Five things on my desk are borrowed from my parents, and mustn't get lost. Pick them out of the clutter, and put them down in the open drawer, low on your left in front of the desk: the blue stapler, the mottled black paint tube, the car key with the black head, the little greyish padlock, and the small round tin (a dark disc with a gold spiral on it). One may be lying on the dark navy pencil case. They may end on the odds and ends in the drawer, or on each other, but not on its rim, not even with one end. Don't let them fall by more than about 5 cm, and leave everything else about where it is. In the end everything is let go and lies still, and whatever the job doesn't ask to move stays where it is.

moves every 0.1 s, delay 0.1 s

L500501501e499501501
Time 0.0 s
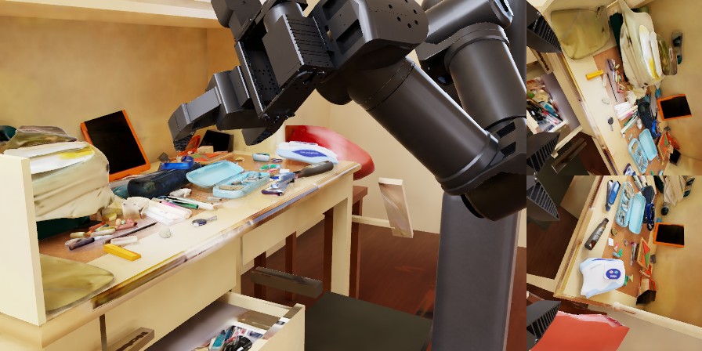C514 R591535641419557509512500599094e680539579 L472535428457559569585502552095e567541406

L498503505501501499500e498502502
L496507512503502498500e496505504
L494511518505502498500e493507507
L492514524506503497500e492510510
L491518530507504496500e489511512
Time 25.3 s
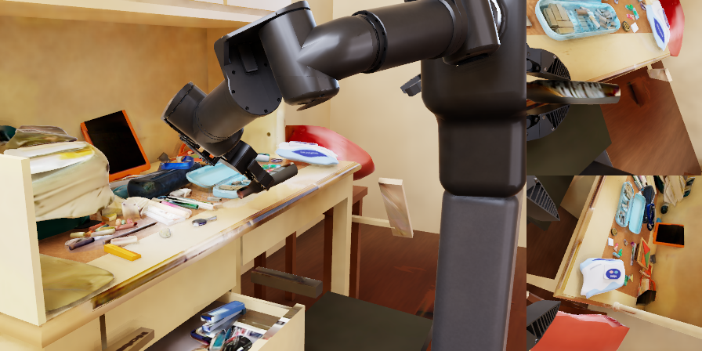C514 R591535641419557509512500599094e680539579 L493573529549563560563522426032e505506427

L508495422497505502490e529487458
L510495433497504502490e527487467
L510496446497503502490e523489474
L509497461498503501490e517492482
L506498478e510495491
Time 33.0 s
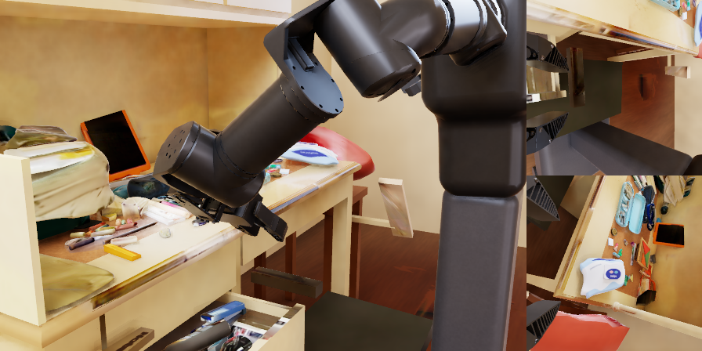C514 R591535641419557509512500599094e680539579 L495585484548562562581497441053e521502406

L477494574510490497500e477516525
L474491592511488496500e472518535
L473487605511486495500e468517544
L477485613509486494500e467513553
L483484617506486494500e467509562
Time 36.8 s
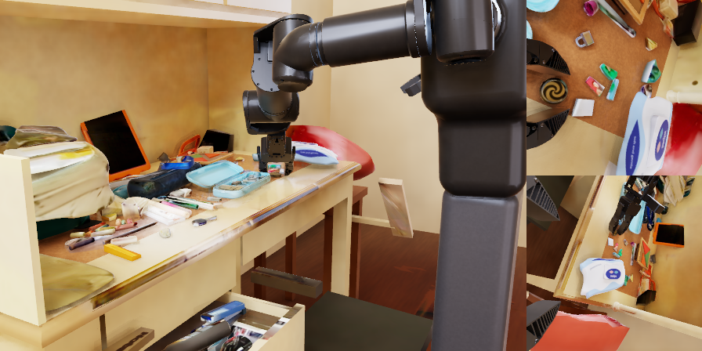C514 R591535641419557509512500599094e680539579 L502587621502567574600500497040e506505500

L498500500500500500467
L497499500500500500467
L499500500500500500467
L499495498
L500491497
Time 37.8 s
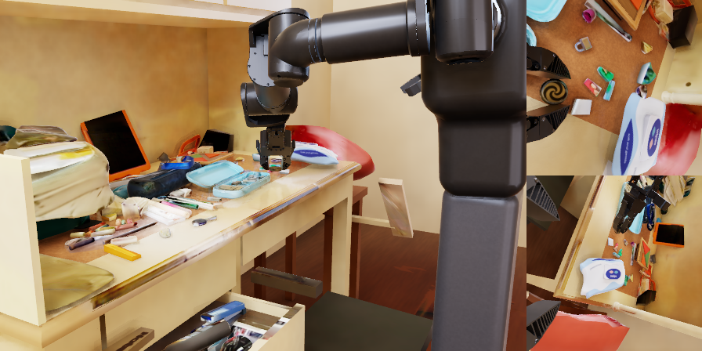C514 R591535641419557509512500599094e680539579 L501582619502567574600500497034e503503497

L501488497
L501492499
L500496500
hold
hold
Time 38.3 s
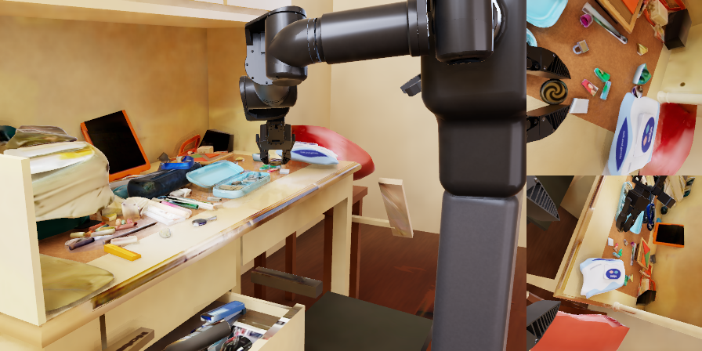C514 R591535641419557509512500599094e680539579 L501579618502567574600500497034e502502494

hold
L499499497e499499498
L497498491499500499490e496498492
L493496481e492496484
L489493472498500498490e489494474
L487490463497500497490e488492467
L487485457498500497490e487490459
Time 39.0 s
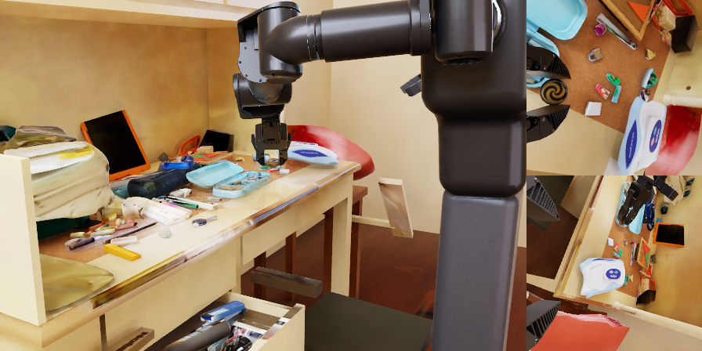C514 R591535641419557509512500599094e680539579 L498577609504569572600497498034e499501486

L488482450498500497490e489488452
L491479444498500497490e492488446
L494475440498501498490e496487441
L499472437498501498490e501487437
L503470435e507487435
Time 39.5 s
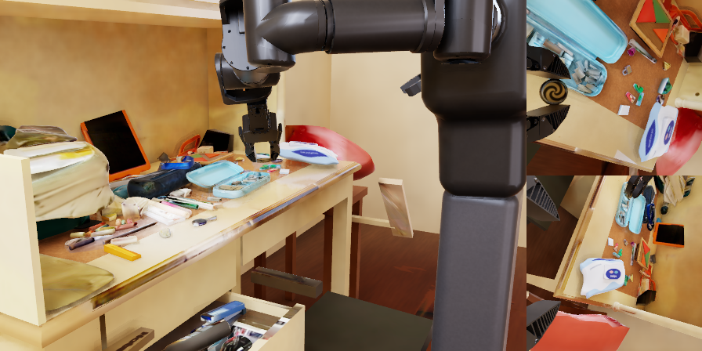C514 R591535641419557509512500599094e680539579 L492568580507572569600492498034e495495459

L509470434499501500490e514489434
L514472434e520491435
L518473436499502501490e526492437
L522478437498501502490e531494441
L524481441498501504490e536496446
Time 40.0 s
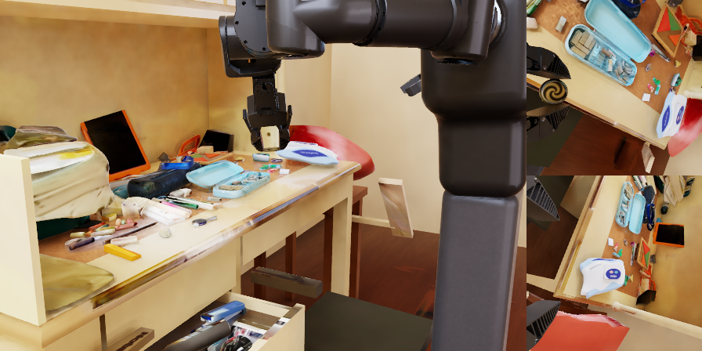C514 R591535641419557509512500599094e680539579 L498555546508574566600492497034e504490426

L527485446498501504490e538499451
L527488451498501504490e539501458
L527492457497501504490e539502464
L525496463497500504490e536503471
L523498470498500503490e533504477
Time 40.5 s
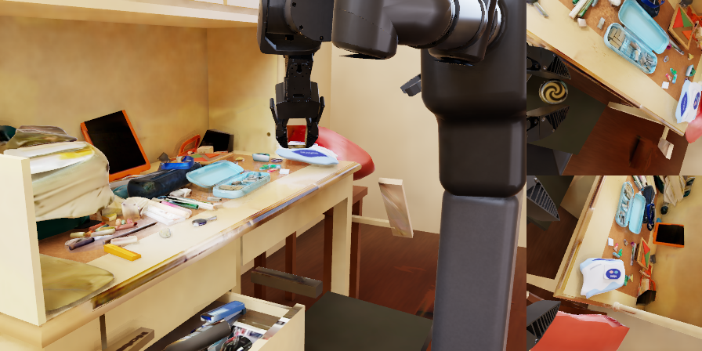C514 R591535641419557509512500599094e680539579 L511550519504578562600498497034e522490404

L519499477498500502490e527504482
L513500484498500502490e519502489
L508500491e512501494
L503500496e505501497
hold
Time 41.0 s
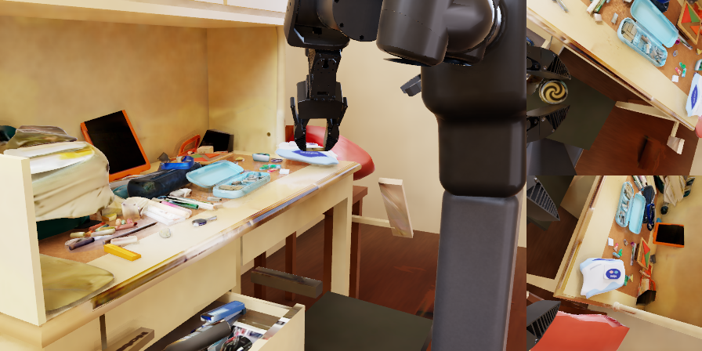C514 R591535641419557509512500599094e680539579 L518549510502580560600500497034e533491396

hold
hold
hold
L495504502500498499490e498500501
L481515508502493497490e492501504
L463534512503487494490e485503509
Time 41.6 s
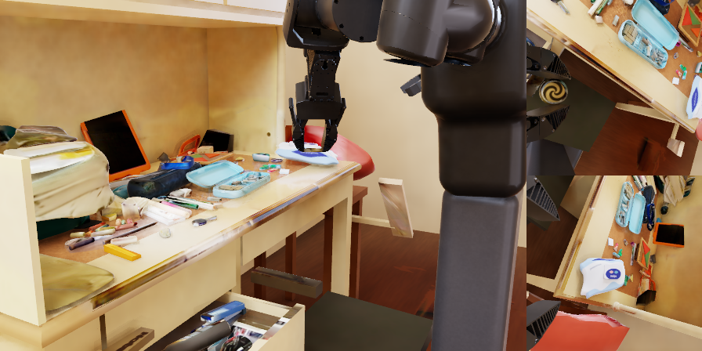C514 R591535641419557509512500599094e680539579 L515550511500579561600500499034e532492397

L450562505501481492490e480506512
L447592490497477492490e478512515
L457616469492477494490e480518516
L474626449488479496490e484523515
L494618438486484498490e490525512
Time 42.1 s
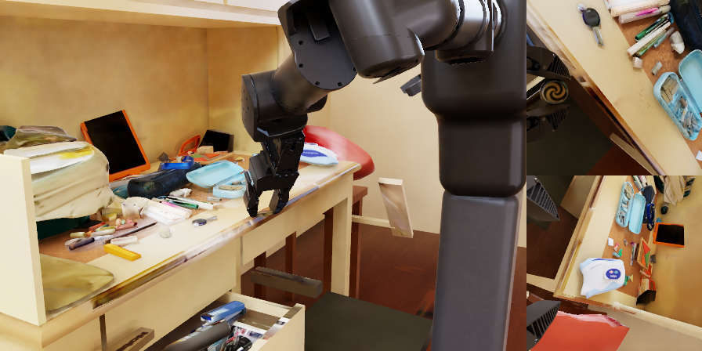C514 R591535641419557509512500599094e680539579 L490589507484581556594495535034e523497403

L507595441487489499490e494522509
L511559460492494499490e497515506
L507525483496498499490e499507503
L501506497
L498499503
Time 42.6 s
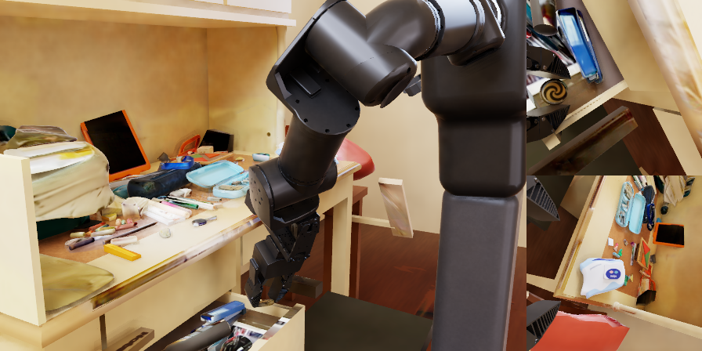C514 R591535641419557509512500599094e680539579 L491622488478589541588500548034e521504407

hold
hold
L499505501
L499510501
L501513500
L502513499
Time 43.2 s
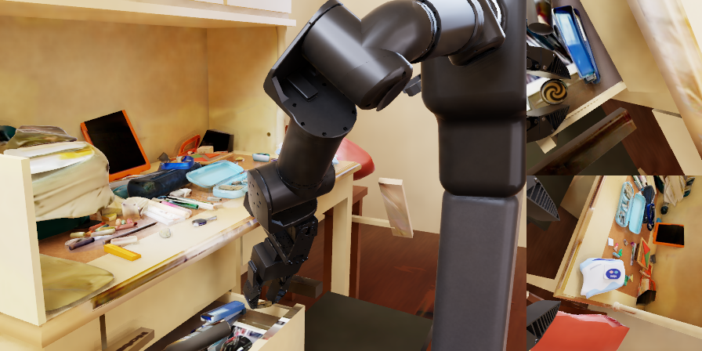C514 R591535641419557509512500599094e680539579 L490624489477588541588500548034e520506408

L501509498
L500507499
L500508500
L501507500
L502506499
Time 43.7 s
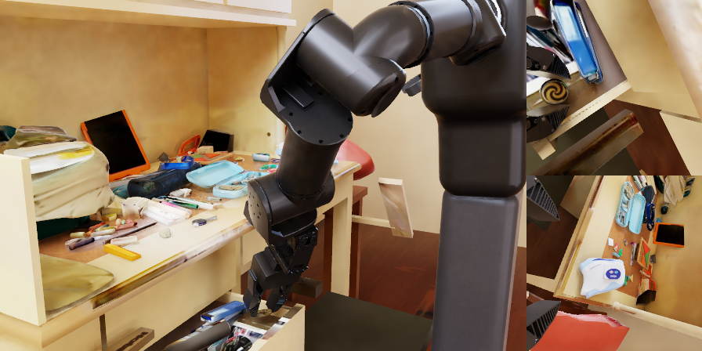C514 R591535641419557509512500599094e680539579 L490628488477588541588500548034e518508410

L501503500500500500514
L501502500500500500514
L500501499500500500512
L501501499500500500505
hold
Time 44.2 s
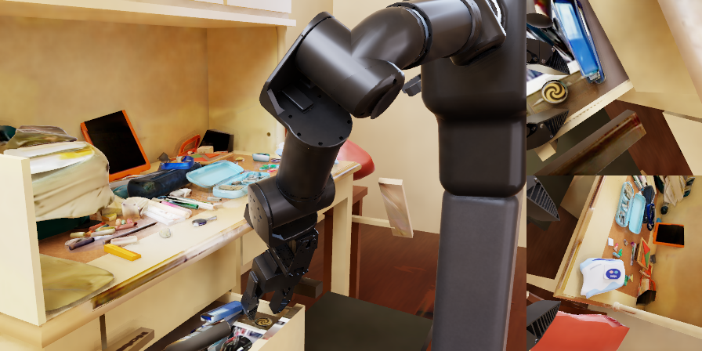C514 R591535641419557509512500599094e680539579 L491629488477588541588500548046e518508410

hold
hold
hold
L500494500
L500488500
L498487501
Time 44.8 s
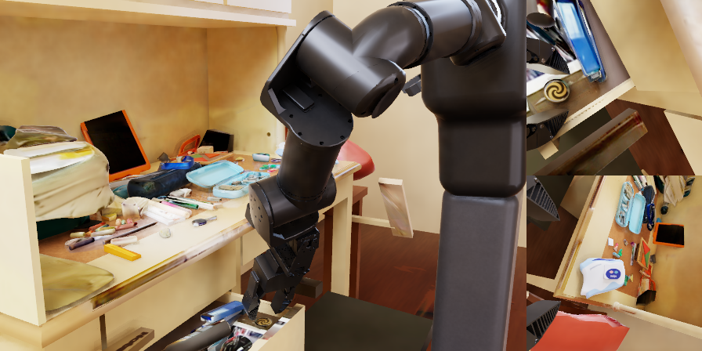C514 R591535641419557509512500599094e680539579 L491628488478589541588500548047e519508409

L498486502
L499484501
L498486502
L498492502
L499497502
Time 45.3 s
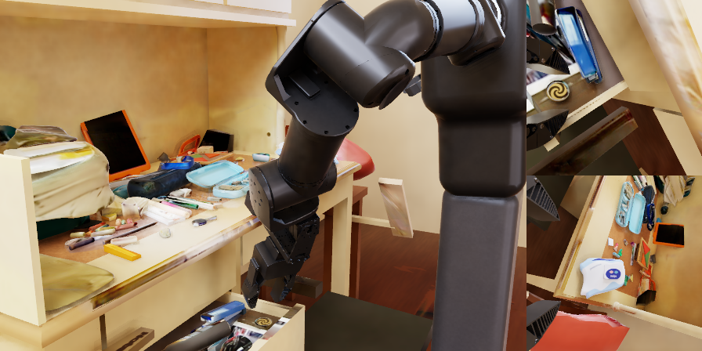C514 R591535641419557509512500599094e680539579 L491622488478589541588500548047e520505407

L499498501
L499498501
L499498501
L499498501
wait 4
L497492504501501500500e500497499
L490470514502502499500e501490497
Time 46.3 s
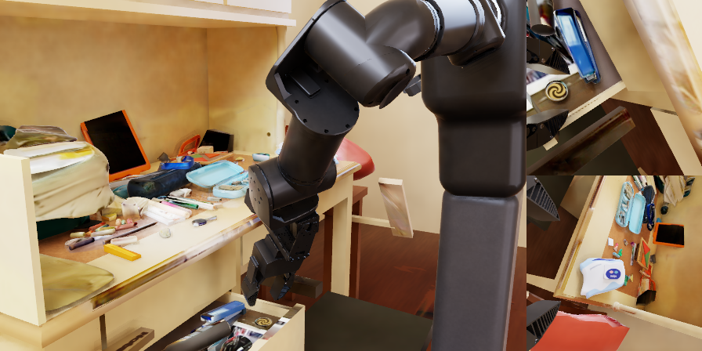C514 R591535641419557509512500599094e680539579 L491621488478588541588500548047e521504406

L486443524503504498500e503483494
L486422530505507498500e506479491
L493416528505508499500e509481490
L501428520504508500500e509486491
L504452512503506501500e507492494
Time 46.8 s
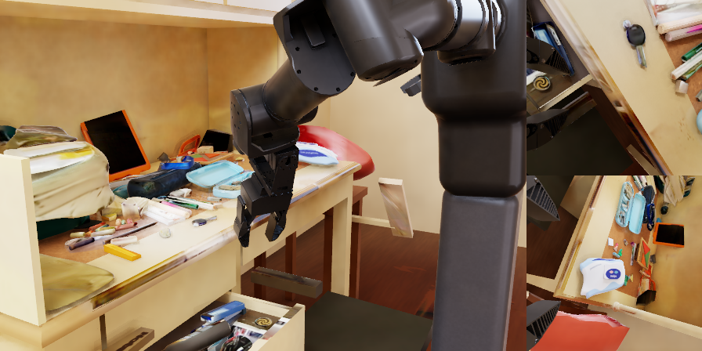C514 R591535641419557509512500599094e680539579 L489591498487587547592493539047e523496403

L501479504e503497498
L500495501
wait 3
R500500501e500499501
R498500502500499499500e502496505
R496500505500497498500e503492512
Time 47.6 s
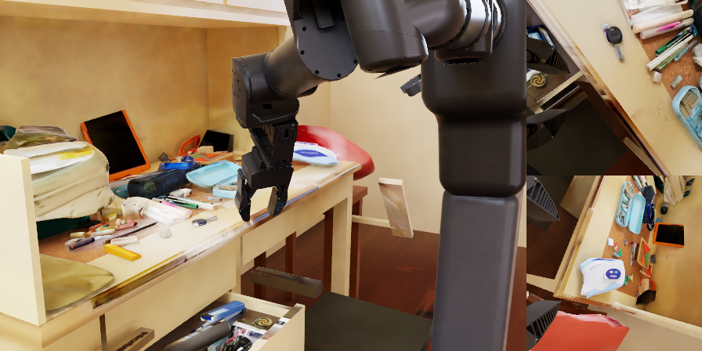C514 R591535641419557509511500599094e681538580 L489582500488586549593493535047e525494402

R494501507500495497500e505487517
R491502508500494497500e506483521
R489503510499493496500e505478526
R487504512499492494500e503474532
R484504513499491494500e501470535
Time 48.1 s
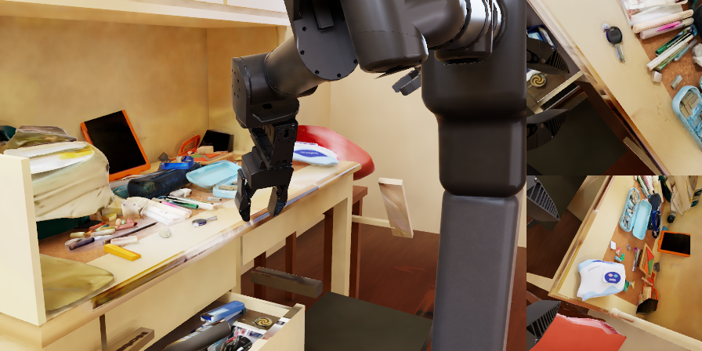C514 R587535645421562501501500600094e682530590 L489582500488586549593493535047e525494402

R480505513499490493500e498467537
R478508514498491492500e493463540
R474509513498490492500e488461540
R472511513498490492500e482460540
R469513512498491492500e475460540
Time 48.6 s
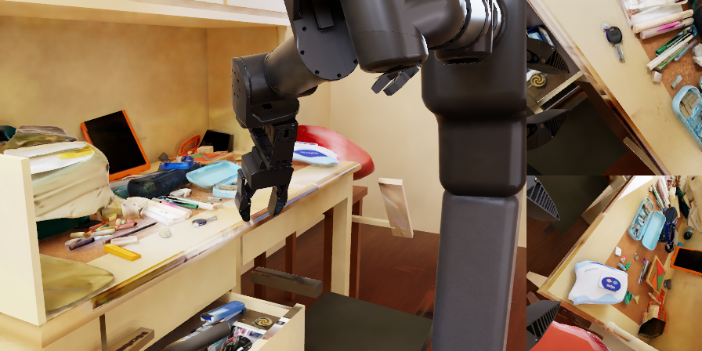C514 R574537651430571486483503599094e678512610 L489582500488586549593493535047e525494402

R466516511498492491500e468459539
R462518509498492491500e461460537
R460520507498492491500e454463534
R458523506499493491500e448466529
R456525504500494491500e443470525
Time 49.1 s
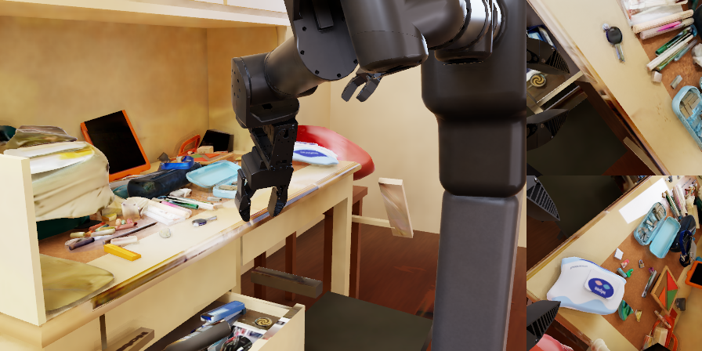C514 R555544656444579474469509595094e660492629 L489582500488586549593493535047e525494402

R454527500501494492500e439475519
R453527498501494493500e436479513
R451526497502495493500e434483508
R450529493503495494500e434489502
R451530489504495496500e436494497
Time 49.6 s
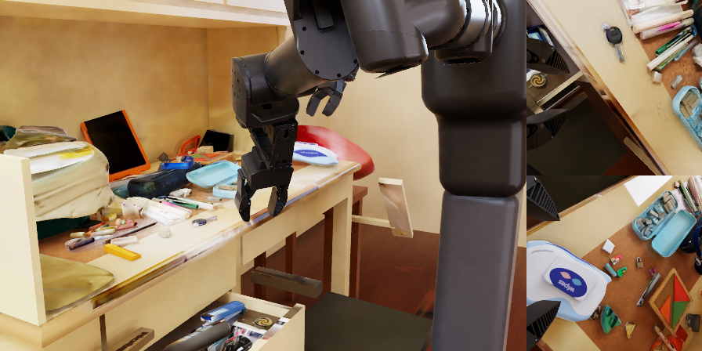C514 R529556654457585470459511591094e628481636 L489582500488586549593493535047e525494402

R452529486504495497500e439499492
R453527483504495497500e441503488
R454525480504495498500e445505485
R456523479504495500500e451507482
R460521478504495501500e457509481
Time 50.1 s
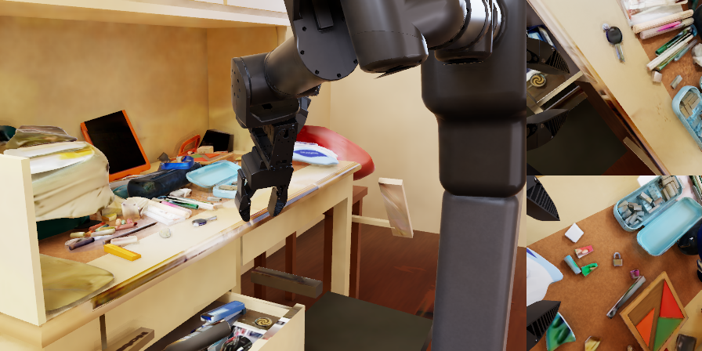C514 R503569645463589472451507587094e599480632 L489582500488586549593493535047e525494402

R464519477504496501500e462510481
R468516477503496501500e467510481
R472513479502496501500e473509483
R478510484502497501500e479508486
R485508488e486506490
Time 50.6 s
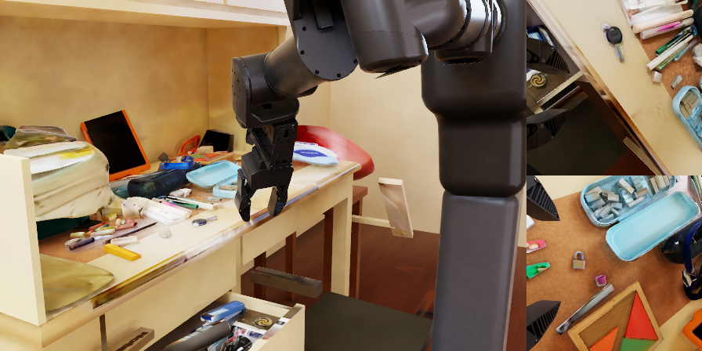C514 R486576633463589474444501583094e582484623 L489582500488586549593493535047e525494402

R492505493e492503494
R497503498e497501498
hold
hold
hold
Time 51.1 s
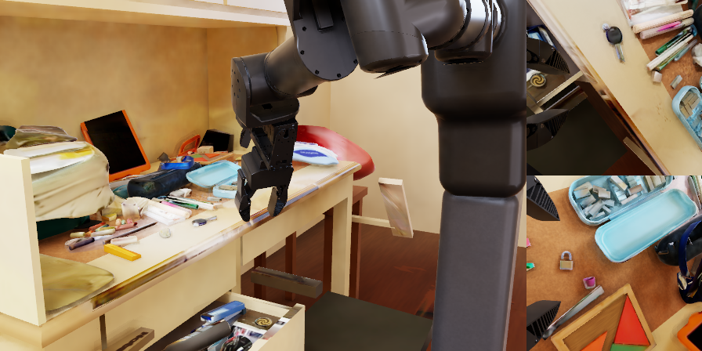C514 R483578631463589474444500583094e578486620 L489582500488586549593493535047e525494402

hold
R499505499500500501460
R498510498500500501460
R498513497500500500460
R497512497500500500473
R496512498500500500489
